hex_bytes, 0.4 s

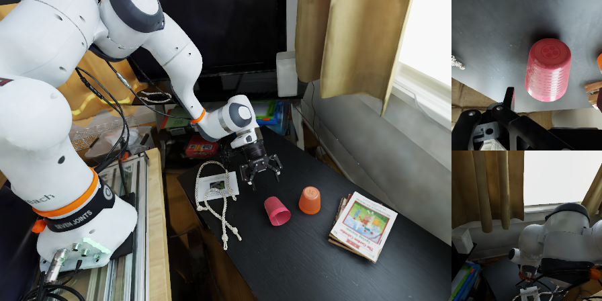R 30 675 491, 19 71 -68, 96 0 27, 88. Camera 771, -12 68 72, 98 18 0

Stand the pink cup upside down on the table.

86281EA4278D7F379B000
